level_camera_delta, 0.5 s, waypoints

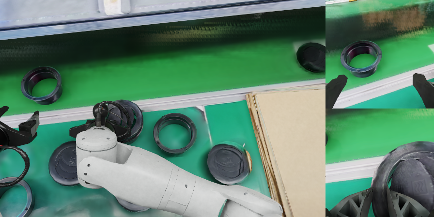R -168 763 341, -15 75 64, 99 16 5, 18. L -346 655 316, 11 59 80, 99 3 -15, 82. Camera 841, 0 90 44, 100 0 0

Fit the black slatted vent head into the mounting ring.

R500509499500500500482
